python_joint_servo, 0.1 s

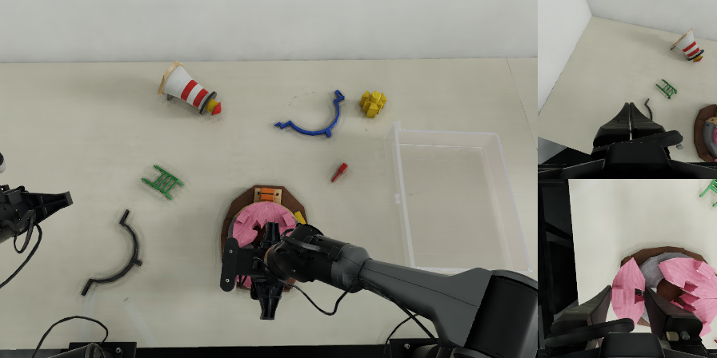R joints 59 96 -54 13 36 -37, 160 8 75, 4 29 -96, 100 -7 3, 50. L joints 17 57 -49 1 52 0, 246 369 234, 53 17 -83, 28 -96 -1, 0. Camera 9 -10 834, 42 -1 -91, -1 -100 0
right.servo_j([1.037, 1.683, -0.937, 0.219, 0.621, -0.652])
right.gripper.move(0.050)
left.servo_j([0.296, 1.000, -0.850, 0.010, 0.904, -0.005])
left.gripper.move(0.000)

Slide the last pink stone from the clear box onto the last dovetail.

right.servo_j([1.030, 1.693, -0.925, 0.227, 0.622, -0.650])
right.gripper.move(0.038)
